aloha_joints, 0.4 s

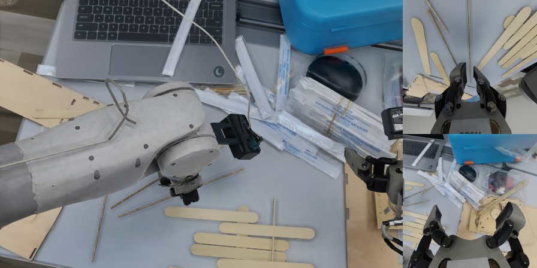R joints -99 -79 94 -128 -77 -5 66, 454 -235 144, 81 13 -58, 16 -99 0, 126. L joints 20 -73 7 -76 16 -7 -72, 420 64 35, 1 0 -100, -92 -39 -1, 14. Camera 116 29 1023, 37 1 -93, 2 -100 0
[0.346, -1.280, 0.117, -1.332, 0.278, -0.118, -1.252, 0.11, -1.731, -1.375, 1.635, -2.230, -1.344, -0.082, 1.154, 1.00]

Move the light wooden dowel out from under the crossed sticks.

[0.382, -1.307, 0.139, -1.275, 0.303, -0.138, -1.209, 0.10, -1.731, -1.375, 1.635, -2.230, -1.344, -0.082, 1.154, 1.00]
